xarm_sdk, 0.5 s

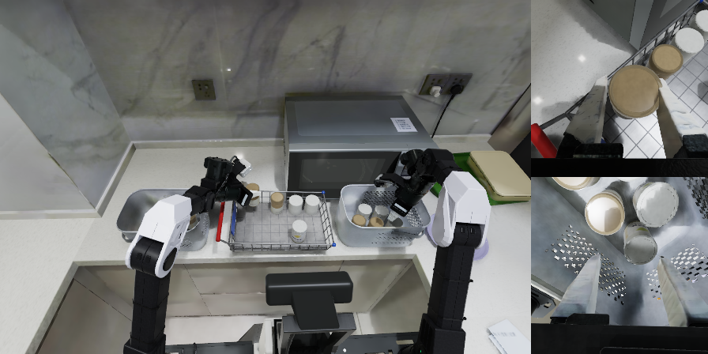R 392 -368 138, 8 6 -100, 69 -72 1, 60. L 469 102 181, 54 -62 -57, -75 -66 1, 46. Camera -94 66 835, 69 -1 -73, -3 -100 -1
right.set_servo_cartesian([391.7, -367.7, 137.7, 179.2, -5.6, 43.8])
right.set_gripper_position(503)
left.set_servo_cartesian([469.4, 102.4, 180.8, 179.2, -55.3, -48.2])
left.set_gripper_position(384)

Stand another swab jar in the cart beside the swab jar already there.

right.set_servo_cartesian([392.7, -388.9, 115.3, 180.4, -2.9, 43.6])
right.set_gripper_position(500)
left.set_servo_cartesian([470.7, 87.9, 161.3, 180.0, -55.7, -50.0])
left.set_gripper_position(248)
